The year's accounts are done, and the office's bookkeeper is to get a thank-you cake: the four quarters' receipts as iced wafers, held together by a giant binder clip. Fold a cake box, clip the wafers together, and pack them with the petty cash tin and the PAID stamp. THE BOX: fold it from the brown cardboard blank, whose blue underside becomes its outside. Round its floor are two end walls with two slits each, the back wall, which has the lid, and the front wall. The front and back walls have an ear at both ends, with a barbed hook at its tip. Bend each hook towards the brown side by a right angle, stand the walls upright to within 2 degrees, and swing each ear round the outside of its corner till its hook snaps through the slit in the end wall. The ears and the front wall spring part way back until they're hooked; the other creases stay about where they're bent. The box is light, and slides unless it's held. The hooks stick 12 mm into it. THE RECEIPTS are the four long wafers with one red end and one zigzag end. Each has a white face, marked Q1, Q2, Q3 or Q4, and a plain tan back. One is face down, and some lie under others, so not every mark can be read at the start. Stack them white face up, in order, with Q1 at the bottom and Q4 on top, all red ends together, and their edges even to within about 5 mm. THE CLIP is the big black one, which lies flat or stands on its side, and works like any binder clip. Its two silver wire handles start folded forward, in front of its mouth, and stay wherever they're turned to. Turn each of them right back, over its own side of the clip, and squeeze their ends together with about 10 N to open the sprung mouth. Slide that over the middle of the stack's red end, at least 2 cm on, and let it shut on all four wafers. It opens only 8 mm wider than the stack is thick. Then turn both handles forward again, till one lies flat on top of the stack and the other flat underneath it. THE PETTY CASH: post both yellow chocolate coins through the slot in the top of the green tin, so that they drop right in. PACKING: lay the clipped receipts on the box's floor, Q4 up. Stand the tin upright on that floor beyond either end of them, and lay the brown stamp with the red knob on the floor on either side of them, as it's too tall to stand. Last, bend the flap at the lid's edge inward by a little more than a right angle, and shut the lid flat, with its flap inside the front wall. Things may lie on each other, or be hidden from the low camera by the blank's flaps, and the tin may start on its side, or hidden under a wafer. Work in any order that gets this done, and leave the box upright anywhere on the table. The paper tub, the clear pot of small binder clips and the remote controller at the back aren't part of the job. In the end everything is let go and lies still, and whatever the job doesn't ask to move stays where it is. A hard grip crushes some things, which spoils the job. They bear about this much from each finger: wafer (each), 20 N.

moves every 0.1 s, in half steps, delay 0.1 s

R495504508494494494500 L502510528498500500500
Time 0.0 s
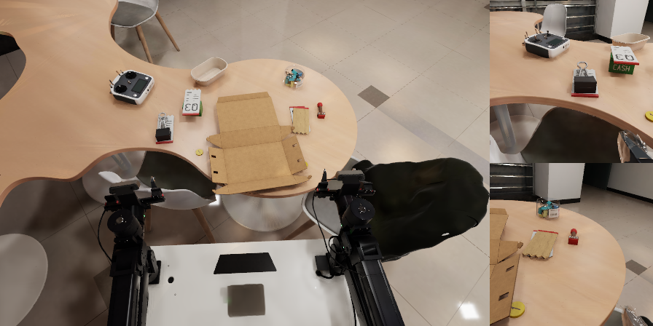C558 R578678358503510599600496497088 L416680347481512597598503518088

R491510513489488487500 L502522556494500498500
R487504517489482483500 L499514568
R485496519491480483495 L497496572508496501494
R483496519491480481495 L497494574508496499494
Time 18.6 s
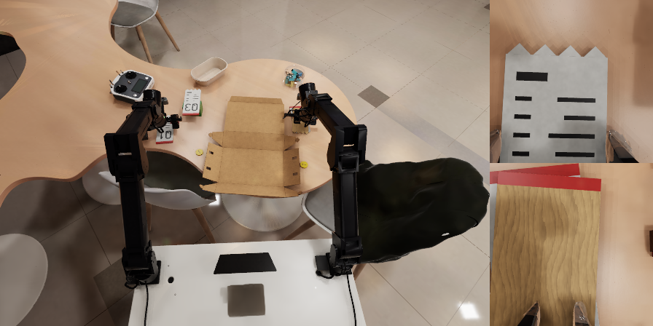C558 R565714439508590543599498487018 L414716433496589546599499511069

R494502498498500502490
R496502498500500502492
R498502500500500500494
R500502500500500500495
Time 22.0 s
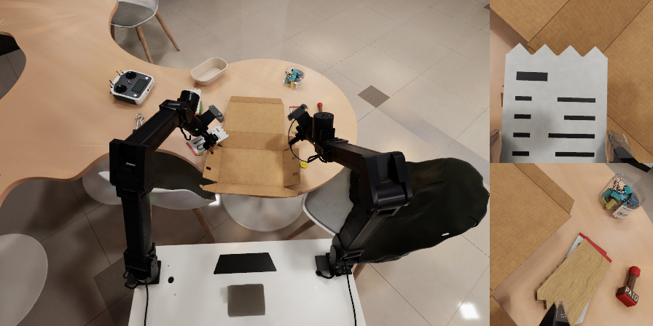C558 R554686415479546586580457542000 L471698402538589524555500417069

R505438484537486489500 L567496461500534498500
R507442486533488488500 L561496464500530496500
R507440486535488488500 L563506464498532496500
R505440482535486488500 L565516463498536498500
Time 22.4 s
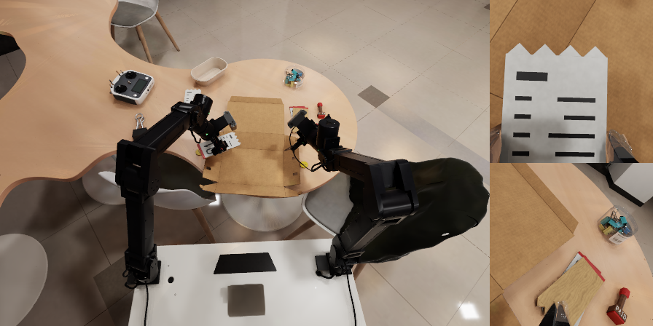C558 R552682410470536588572447546000 L482698396542589518539500408069

R505444486533488490500 L555520466498532498500
R505442486535488490500 L559526464498532496500
R505442480535486488500 L559532466498534496500
R505444482533490490500 L550534470498530498500
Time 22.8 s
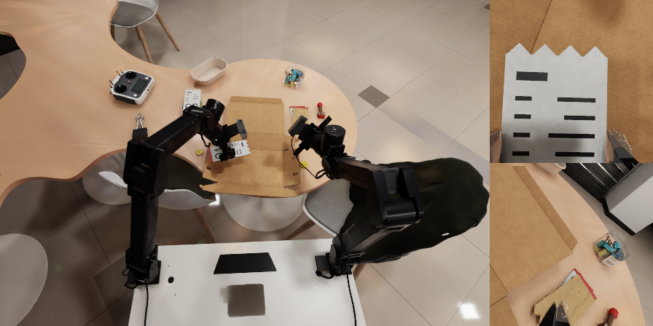C558 R550678405460526588563438547000 L491703390544589509520500402069

R505442482535488490500 L555534466498532498500
R506444478535486488500 L558534468498536496500
R505446482533488490500 L552532472498532496500
R502446476535486488500 L531514480498520496500
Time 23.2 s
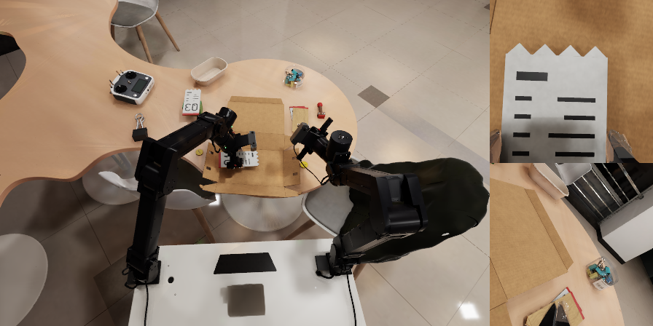C558 R549673400450516585554429545000 L500711385545589499501499400069

R502448468539484487500 L513498491498508496500
R499448462543480487500 L506494494
R497452460543480485500 L505496492
R497462460541480487500 L507496492
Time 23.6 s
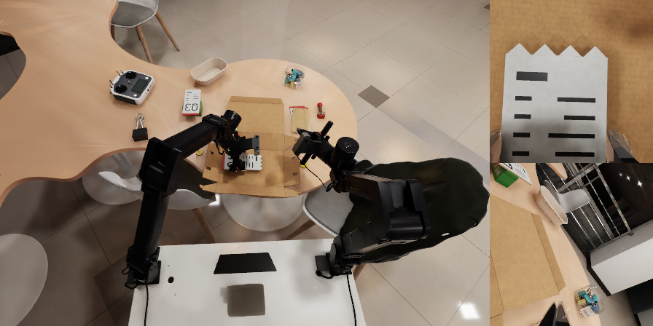C558 R546670392437506578541418540000 L502711385545589499498500400069

R500470466539484489500 L507496492
R504474474533490490500 L502498494
R507474490525498494500 L502498498
R508476495522500496500
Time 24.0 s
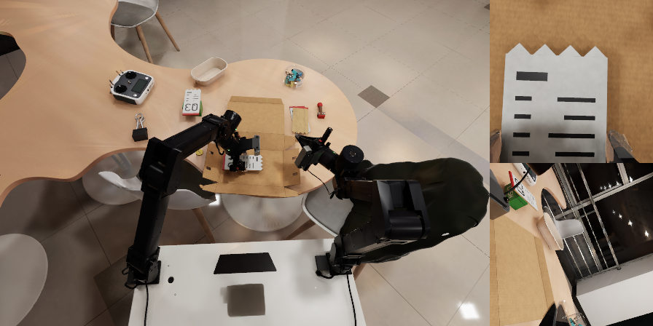C558 R544669386428499570532411533000 L502711384546589497497498400069

R508482495520500495500
R509482493520498495500
R509482493520500495500
R509482493520500495500
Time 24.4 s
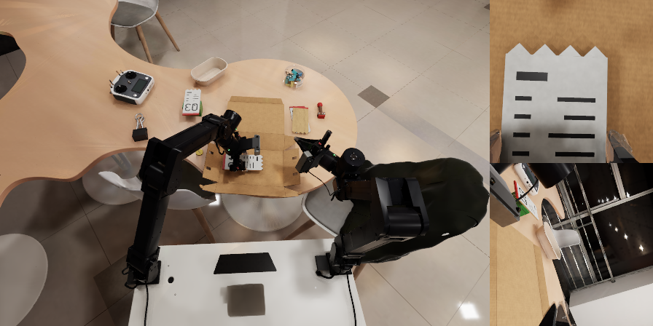C558 R543669383424497565529409529000 L502710384546589497497498400069

R508482495520500495500
R510482499518502497500
R512480505514506499500
R511478509512508499500
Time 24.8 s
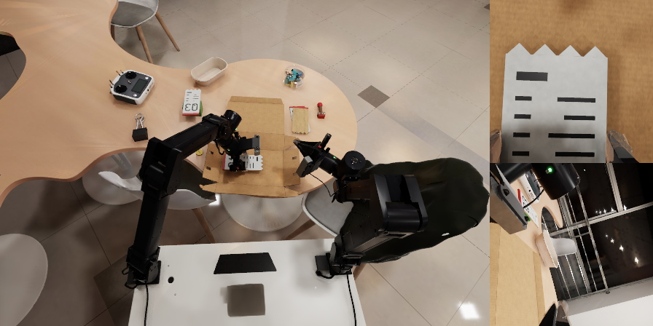C558 R542670381422495562526407526000 L502711384546589497497498400069

R513480509510508499500
R513480509510508499500
R513480511510508501500
R509482509508506501500
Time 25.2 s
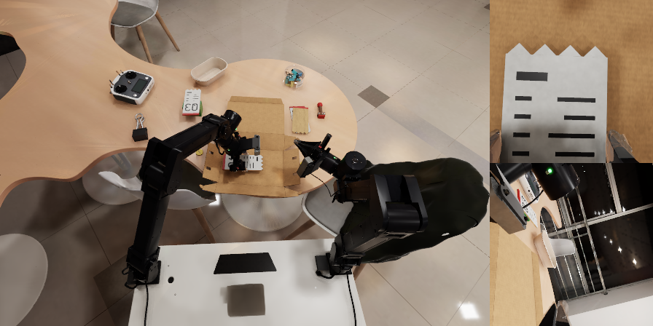C558 R543669381422494562526406523000 L502711384546589497497498400069

R508488507504506500500
R506494504
R504500502
R502500502
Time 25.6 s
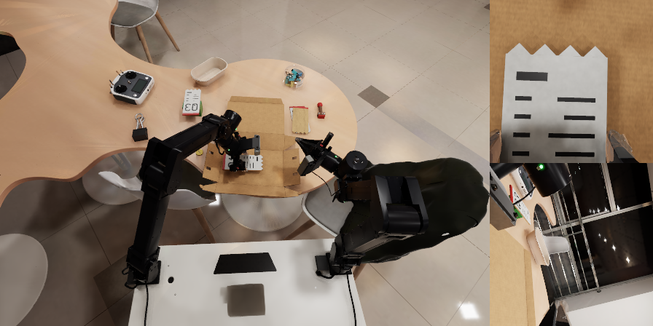C558 R544667381423493564526406521000 L502711384546589497497498400069

hold
hold
hold
hold
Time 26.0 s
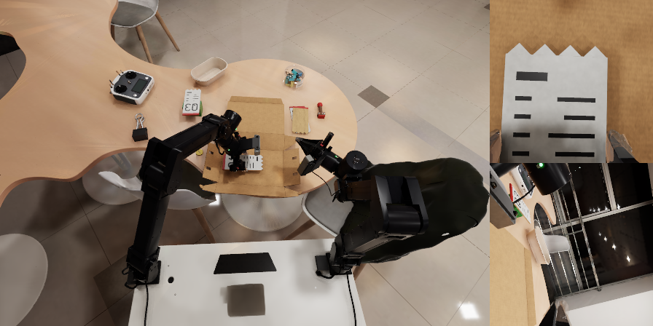C558 R544667382424493564526406521000 L502711384546589497497498400069

R503510514490510505514 L500510500
R508518529479520511509 L500520500
R511524539471526516512 L500528500
R513528541469528516506 L500530500
R513528539469528516512 L500518502
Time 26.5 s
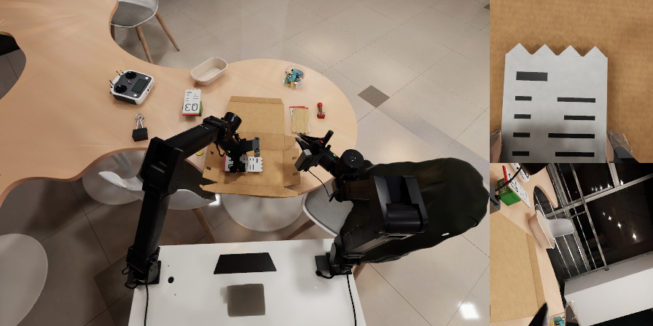C558 R546671388434498575536411529014 L502715384546589497497498400069

R513528539469526518509 L500506502
R513528539469526518513 L500502500502498500519
R513528539469528518509 L500502500502498500519
R513528537469528516513 L500500502502498500513
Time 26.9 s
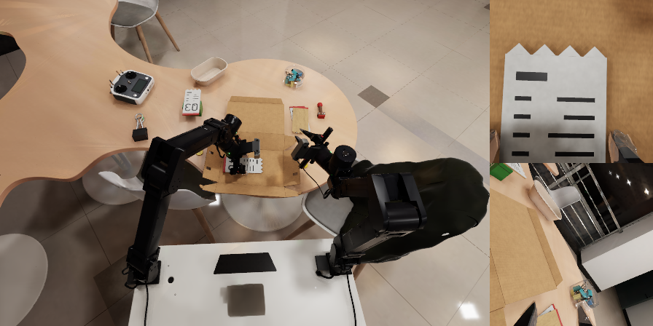C558 R548675395448507585550422537030 L503716384547588497497498400086

R513530537469528516509
R513530537469528518513
R511530537469526518509
R512526535469526516513 L492470501
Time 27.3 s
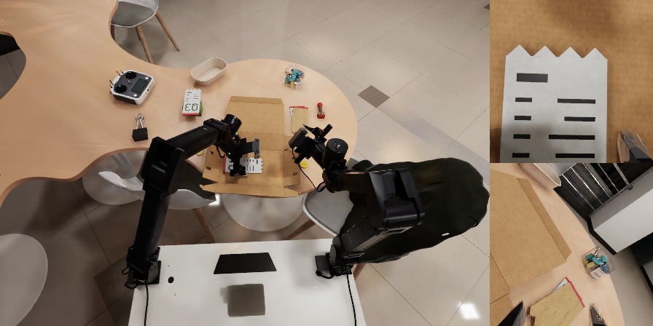C558 R551680402463520591563434540046 L503716384547588498497499400087

R510526531471524516509 L486440499
R506522523479518513505 L490436499
R508524523477520512509 L496464500
R510522531475522514508 L498494496
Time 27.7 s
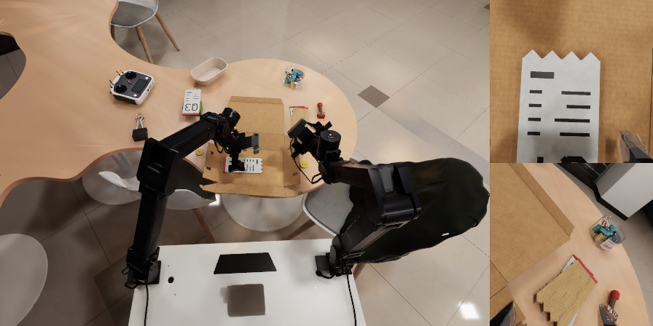C558 R553684407474531591573445540057 L501707384546589499498500400087

R512526535471526516513 L500500496
R512530533469528518509
R510532533469528518513
R510530533469528518509
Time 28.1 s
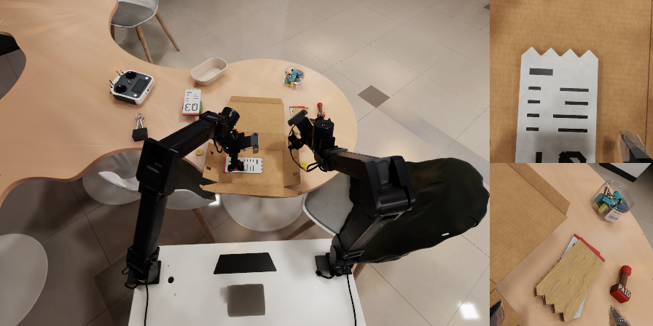C558 R555688414486546588584459535073 L501707384546589498498499400087

R510532531469528518513
R510530531469528518509
R510530531469528516507
R512530529469528516500
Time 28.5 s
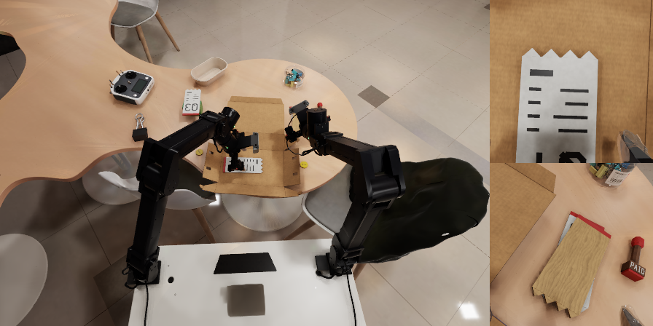C558 R557693421496561579593473525086 L501707384546589498498499400087

R512530529469528516500
R512532527469528518500
R514532527469530516500
R514530527469530516500
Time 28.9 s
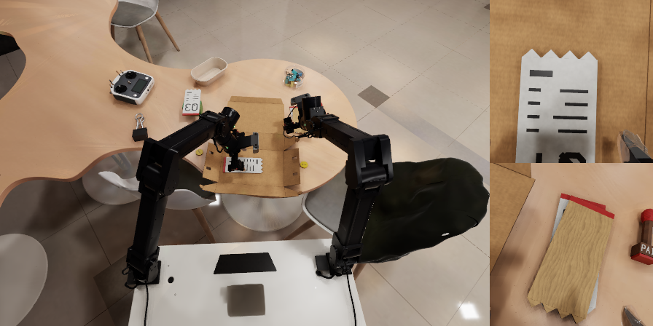C558 R559697427502574567598485513087 L501707384546589498498499400087

R507522513479520511500
R507520509481516511500
R507516517481516511500
R505518518481516511500
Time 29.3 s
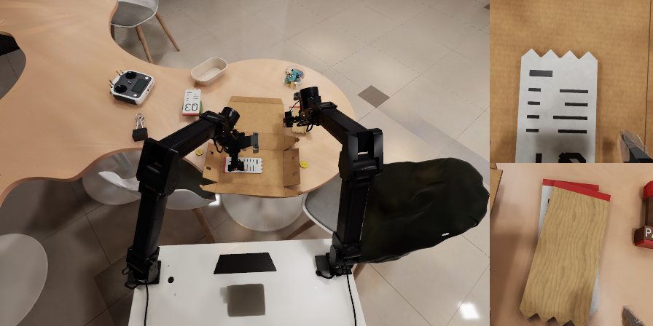C558 R561700431505582557600492502087 L501707384546589498498499400087

R502516504485512507500
R500514502487510507500
R501510508489510507500
R499510510487510507500
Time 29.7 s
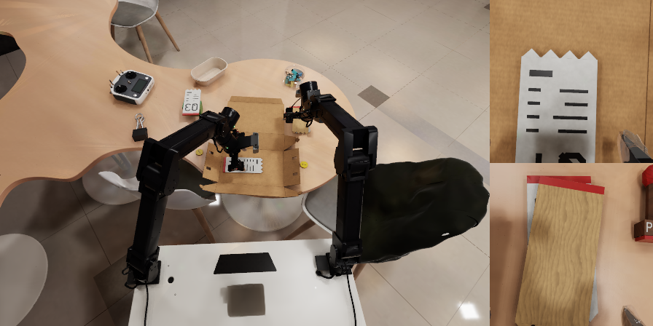C558 R562702433507586550600495495087 L501707384546589498498499400087

R501512508487510507500
R502514506487510509500
R500512504489508507500
R498508500494504506500
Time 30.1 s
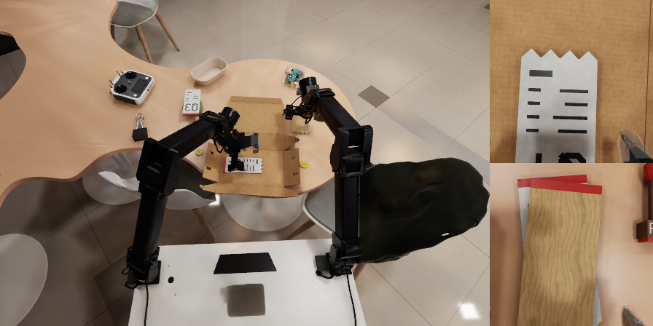C558 R563704436507590544599498488087 L501707384546589498498499400087

R498504496
R496502498
hold
hold
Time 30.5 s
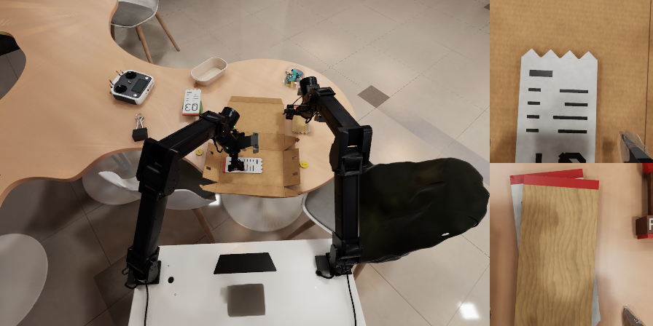C558 R563705435506590543599499488087 L501707384546589498498499400087

hold
hold
hold
hold
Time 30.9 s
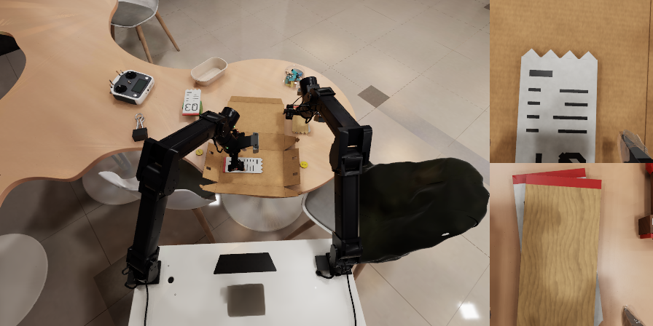C558 R562705435506590543599499488087 L501707384546589498498499400087

R499512508
R501526516
R501538520
R501538520498498500500
R501522516
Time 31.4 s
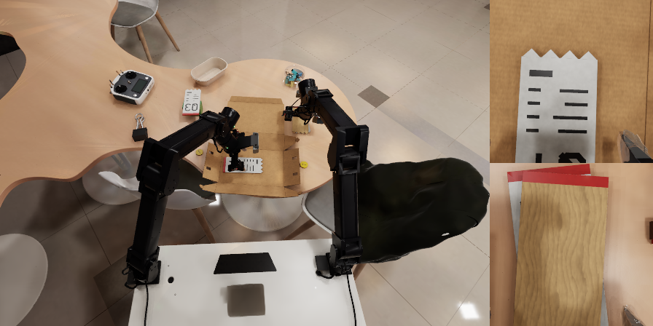C558 R562711438505591542599500488087 L501707384546589498498499400087

R501518508
R500518504
R500522504
R500522504
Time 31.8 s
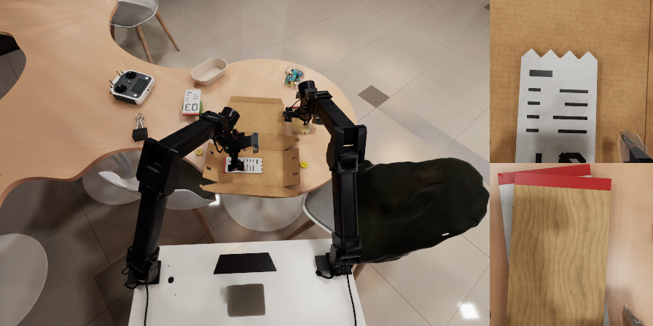C558 R563713438505591542599500488087 L501707384546589498498499400087

R500516504
R500514504
R500514502
R500516502
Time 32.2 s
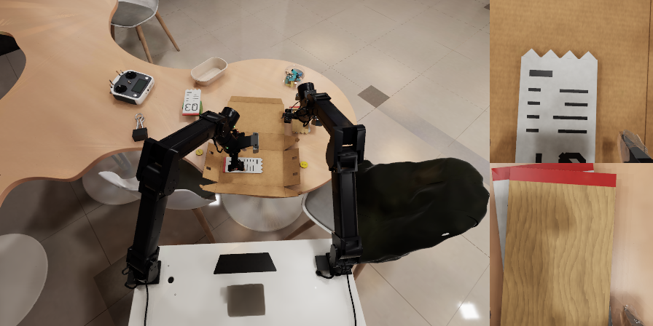C558 R562715439505591542599500488087 L501707384546589498498499400087

R500518502
R500514502
R500508500
R500504502
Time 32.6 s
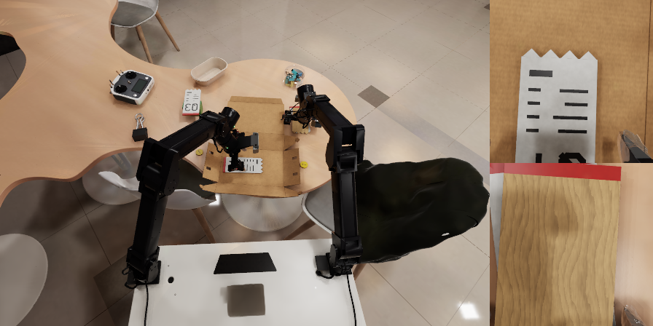C558 R562717439505591542599500488087 L501707384546589498498499400087

R500504500
R500504500
R500504500
R500504500
R500504500
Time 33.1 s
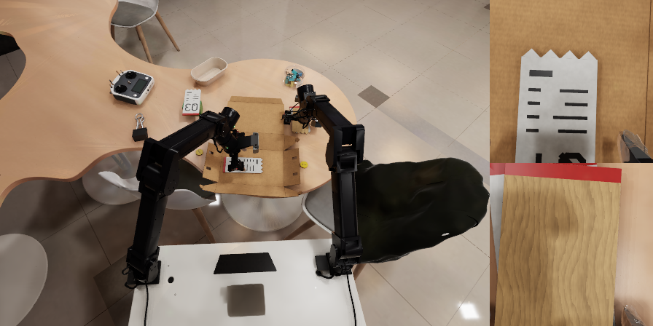C558 R562717439505591542599500488087 L501707384546589498498499400087

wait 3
R500494500
R500484500
R500486498
R500488500
R500490500
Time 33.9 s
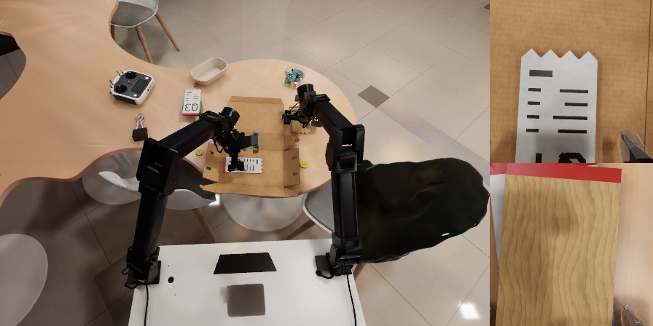C558 R562717439505591541599499488087 L501707384546589498498499400087

R500490500
R500490502502500498494
R500490502502500498494
R502490502502502498488
R502492500502502498488
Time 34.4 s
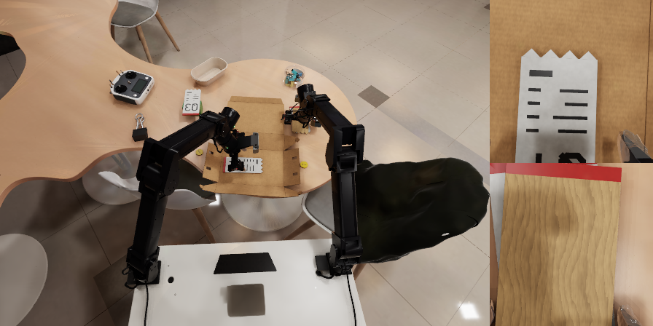C558 R562717439506591541599499488078 L501707384546589498498499400087

R502492502502500498488
R500492502502500500488
R500494502502500500494
R500494502502500500494
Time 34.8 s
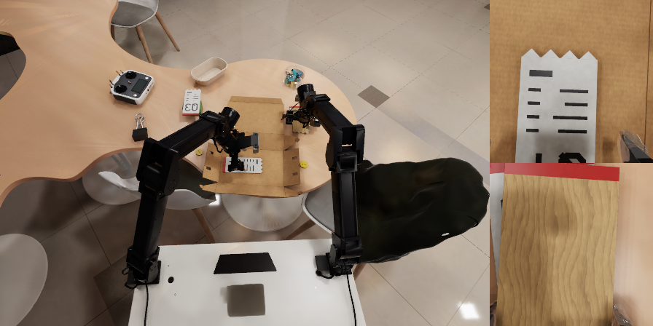C558 R563716439506591542599499488072 L501707384546589498498499400087

R500496502502500500494
R500500500500500500504
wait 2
R500502502
hold
R500502502502500500514
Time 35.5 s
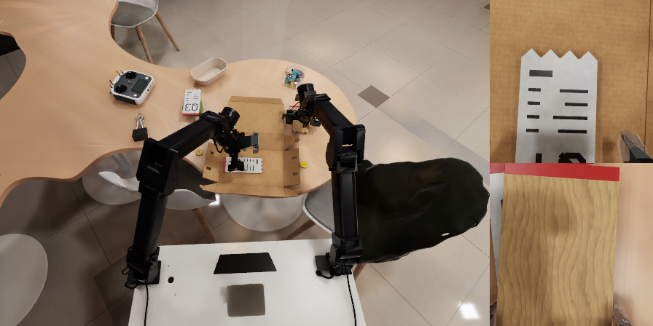C558 R563716439506591542599499488072 L501707384546589498498499400087

R500504500500500500510
R500504500500500500506
hold
hold
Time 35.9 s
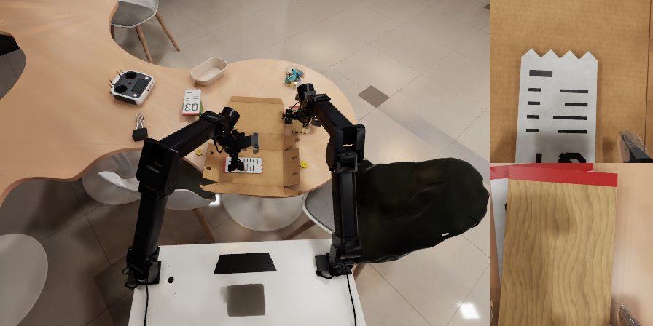C558 R563716439506590543599499488082 L501707384546589498498499400087

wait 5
R500502498500500500494
R500502498500500500494
R500498500500500500488
R500494504502500500488
R500496502500500500488
